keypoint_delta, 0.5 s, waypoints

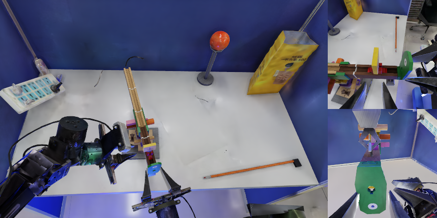R 29 639 194, -30 -5 95, -95 1 -30, 40. L -42 596 241, 82 49 30, 32 3 -95, 19. Camera 853, 7 84 54, 100 -8 0

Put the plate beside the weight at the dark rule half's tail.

R500499499512500504487500495 L500500500501500496499500504
